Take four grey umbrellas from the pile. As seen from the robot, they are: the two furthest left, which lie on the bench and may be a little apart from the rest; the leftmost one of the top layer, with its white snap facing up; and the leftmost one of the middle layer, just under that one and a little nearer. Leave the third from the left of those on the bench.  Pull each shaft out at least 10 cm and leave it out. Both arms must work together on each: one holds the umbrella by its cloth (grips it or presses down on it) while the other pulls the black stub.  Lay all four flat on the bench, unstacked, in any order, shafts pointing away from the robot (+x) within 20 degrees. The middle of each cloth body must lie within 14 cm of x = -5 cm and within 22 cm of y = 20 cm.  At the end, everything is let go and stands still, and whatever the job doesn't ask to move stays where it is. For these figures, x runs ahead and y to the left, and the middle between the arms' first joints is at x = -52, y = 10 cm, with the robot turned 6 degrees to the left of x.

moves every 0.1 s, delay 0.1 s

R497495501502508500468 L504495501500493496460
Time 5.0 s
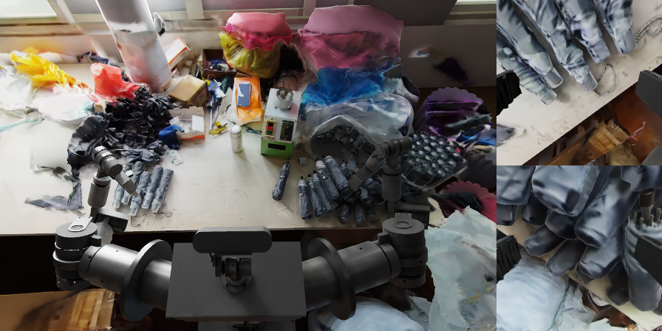C560 R616816398498600498576502565096e644800356 L350814397500600498574499432096e328801355

R494490502503515500467 L507491503500487492460
R493488503504517501488 L509490504500485490464e500497504
R493488503504518501500e497497507 L509489503499485490476e494496503
R493488502504517500500e499495507 L507489503499485491491
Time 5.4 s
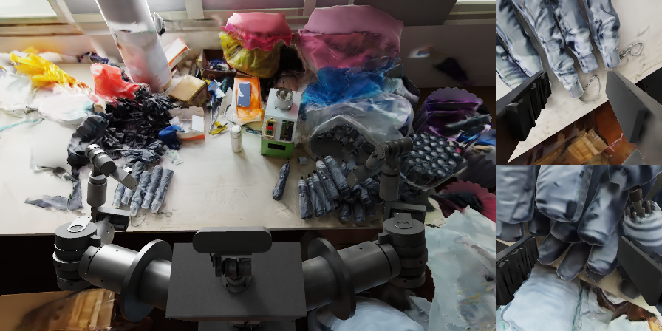C560 R614812399498600503588500547066e640800358 L353810398512599499584489448042e330801356

R494488503504517500500 L508489504500485491500
R493488503504517501500 L509489504500485491500e494498500
R493488502504517500500 L509489504500485490500e487497497
R495493502502510500500e500496505 L503495501499491495500
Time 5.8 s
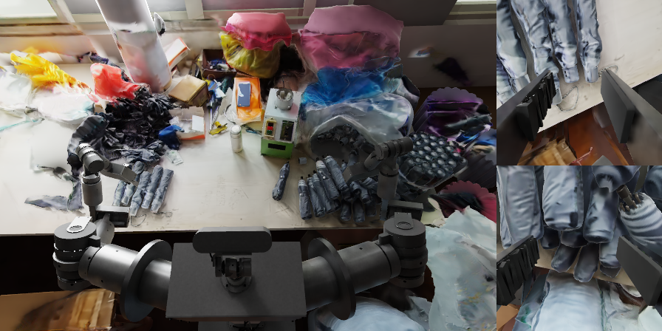C560 R611806400500600509597498522065e638799361 L357806400526596504592476468037e330800357

R498499501e507497501
hold
hold
hold
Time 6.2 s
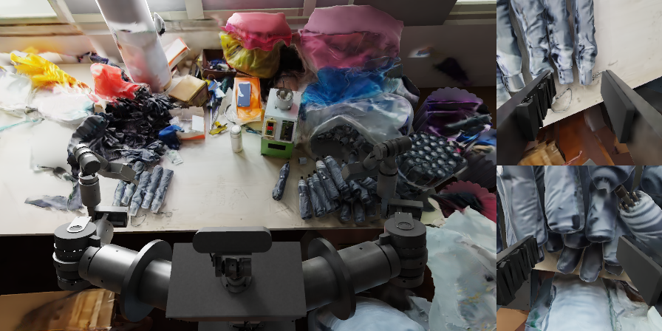C560 R611806400500599510599498517065e638798362 L357805400529596504593473473037e329800357

L504500502e501500501
L516502510500499498500e504499503
L533505519499497496500e508498507
L548507526498496496500e513496510
L560509531498495495500e517495513
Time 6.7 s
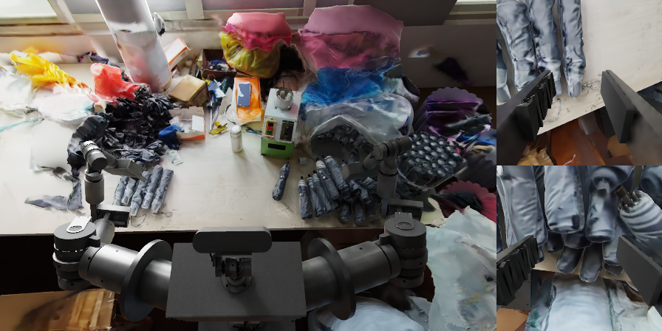C560 R611806400500599510599498517065e638798362 L368806406532594504592469476037e332799359

L570512533498494494500e520494514
L576515533498493495500e522493515
L578518532498491495500e524491516
L578520531499491496500e525491516
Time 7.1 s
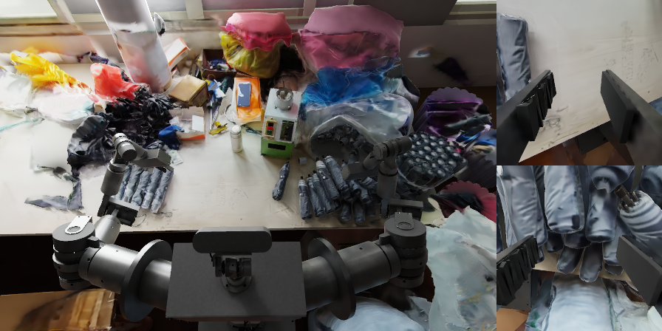C560 R611806400500599510599498517065e638798362 L399812421540591506591461487037e340796365

L575521528499491497500e525489516
L570521525500491497500e524489514
L561521522501492497500e523491511
L551519519501493498500e520491510
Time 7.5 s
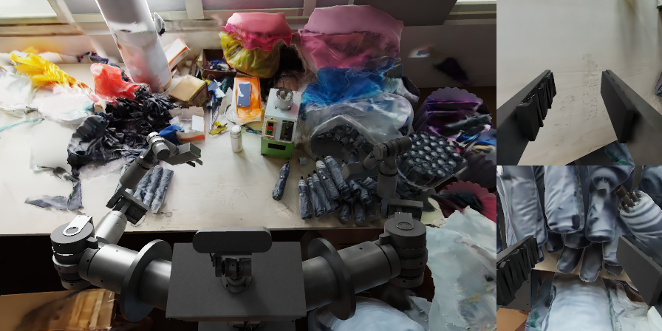C560 R611806400500599510599498517065e638798362 L430821433544589512589455501037e350792371

L540516515502494498500e517492508
L529511511502496499500e512494505
L516507505e508496504
L506502502e503498501
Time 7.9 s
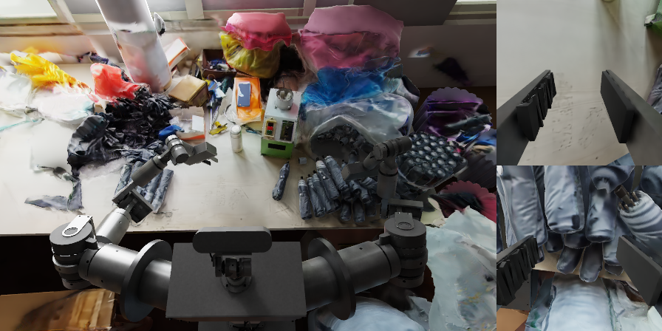C560 R611806400500599510599498517065e638798362 L446827439545587517588453506037e357789374

hold
hold
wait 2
R497500502e499500501
R489503506500501501500e494500503
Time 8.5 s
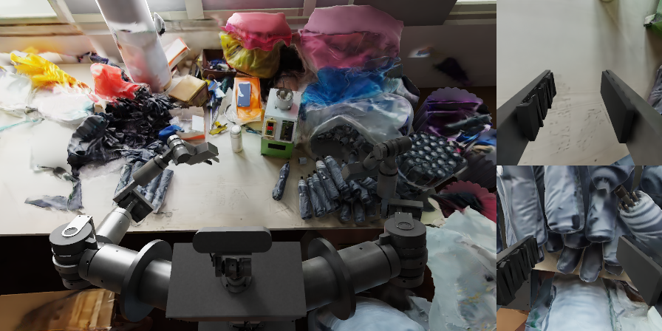C560 R610806400500599510599498517065e637798362 L446827440545588517588453506037e357789375

R477507511500503501500e489501505
R466511514499504501500e483500508
R457513517499505501500e479500510
R449515518500507502500e475499512
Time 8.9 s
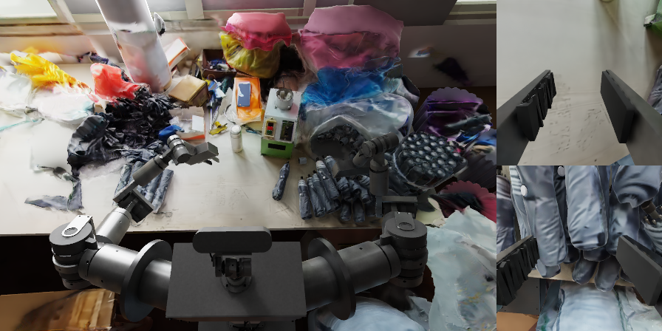C560 R599809405499599510599500511065e632798365 L446827440545588517588453506037e357789375

R443518518500508501500e472498512
R439520517500508500500e470496514
R437520515500509500500e469494514
R438520513501510500500e469493514
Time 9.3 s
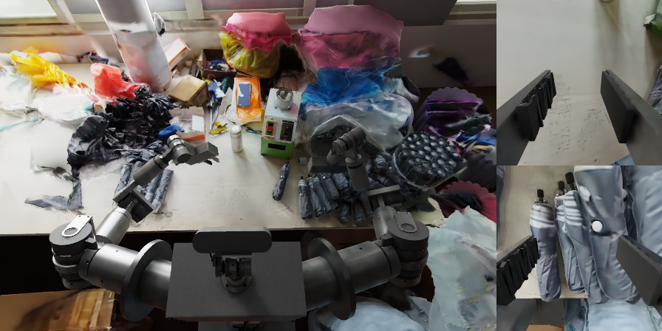C560 R574817413499599510600502498065e620797370 L446827440545588517588453506037e357789375

R441521511502510499500e470491513
R445521509503510498500e471490513
R451519508503510498500e473489512
R458518507504509498500e476489510
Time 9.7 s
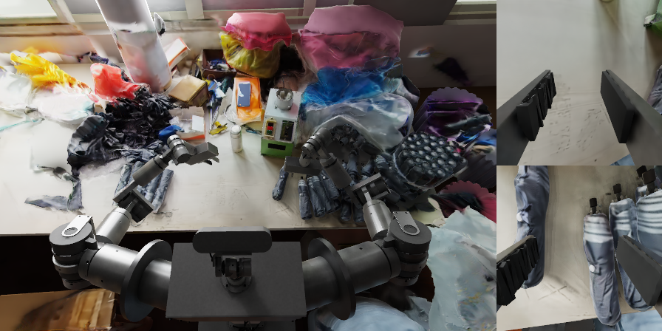C560 R549827418502599514598501481065e608793375 L446827440545588517588453506037e357789375

R465516506504508498500e480491508
R473512505503507499500e483492507
R481508504503505499500e488494505
R490505503502502499500e494496503
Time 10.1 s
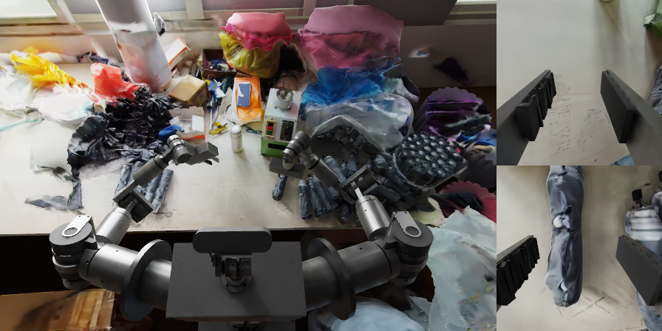C560 R536833420506598519595500470065e600790378 L446827440545588517588453506037e357789375

R497502501e498499501
hold
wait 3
R498505501
R496510501500501500500
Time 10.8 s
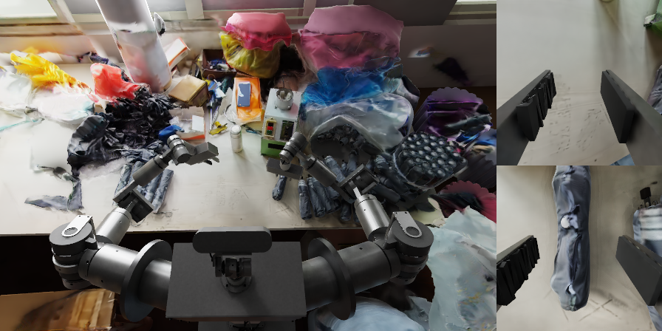C560 R534834421507598520595500469065e598789379 L446827440545588517588453506037e357789375

R496512500
R496513500e493511490
R496513500e492512488
R495513499500501501500
